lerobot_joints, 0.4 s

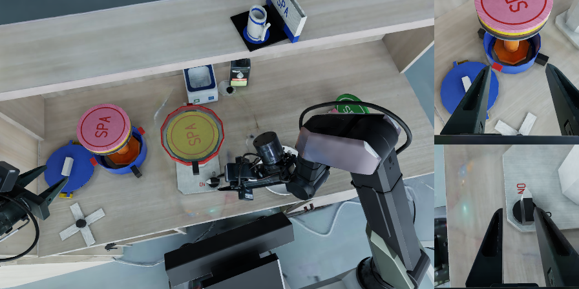R joints 28 124 -29 -60 31 -41, 298 -65 59, 24 80 -55, 96 -27 3, 27. L joints 9 92 -43 -22 -46 33, 392 278 222, 62 -61 -50, -71 -70 -1, 50. Camera 140 0 792, 34 -12 -93, -32 -95 0
{"right_j1.pos": 27.7, "right_j2.pos": 124.0, "right_j3.pos": -29.3, "right_j4.pos": -60.1, "right_j5.pos": 30.7, "right_j6.pos": -40.6, "right_grip.pos": 26, "left_j1.pos": 9.4, "left_j2.pos": 92.1, "left_j3.pos": -43.1, "left_j4.pos": -22.3, "left_j5.pos": -46.1, "left_j6.pos": 32.7, "left_grip.pos": 48}

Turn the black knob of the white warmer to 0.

{"right_j1.pos": 24.2, "right_j2.pos": 125.1, "right_j3.pos": -32.0, "right_j4.pos": -54.9, "right_j5.pos": 35.0, "right_j6.pos": -44.7, "right_grip.pos": 25, "left_j1.pos": 9.4, "left_j2.pos": 92.1, "left_j3.pos": -43.1, "left_j4.pos": -22.3, "left_j5.pos": -46.1, "left_j6.pos": 32.7, "left_grip.pos": 49}
